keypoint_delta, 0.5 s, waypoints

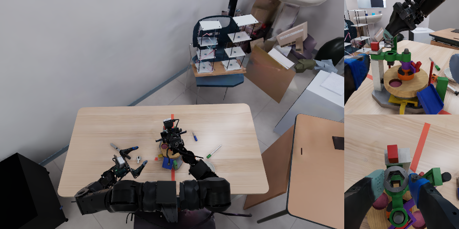R -44 1019 511, -22 68 70, 95 -2 31, 27. L -178 1002 370, 81 -19 55, 56 -1 -83, 83. Camera 1224, -2 86 52, 100 2 0

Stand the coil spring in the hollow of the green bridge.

R501512499511502502486502494 L500500500503500496498500504
